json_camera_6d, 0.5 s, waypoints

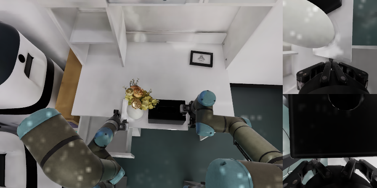R 291 143 1067, -1 39 92, 7 -92 39, 88. L -136 137 1082, 12 -19 97, -3 98 20, 1. Camera 1057, -5 -40 -92
{"right": {"position": [0.291, 0.143, 1.067], "rotation": [-0.998, -0.066, 0.014, 0.066, -0.917, 0.392], "gripper": 0.088}, "left": {"position": [-0.136, 0.137, 1.082], "rotation": [0.992, 0.049, -0.112, -0.027, 0.980, 0.196], "gripper": 0.001}}

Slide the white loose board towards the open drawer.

{"right": {"position": [0.268, 0.142, 1.067], "rotation": [-0.998, -0.065, 0.010, 0.063, -0.918, 0.391], "gripper": 0.088}, "left": {"position": [-0.166, 0.132, 1.078], "rotation": [0.991, 0.051, -0.121, -0.026, 0.980, 0.198], "gripper": 0.001}}
